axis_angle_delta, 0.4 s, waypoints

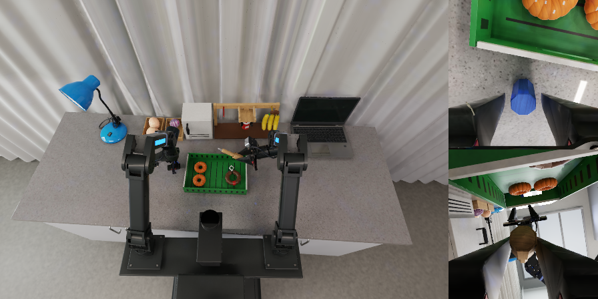R 393 -110 123, -2 93 -37, -98 5 17, 28. L 400 199 33, 0 0 -100, -99 -15 0, 45. Camera -133 -39 1094, 50 0 -86, 0 -100 0

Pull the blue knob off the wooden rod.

right position: 0.0 0.0 0.0; gripper: 0.0
left position: -2.3 -1.4 7.1; rotation: 0.05 -0.03 -1.00 7.1; gripper: 4.6
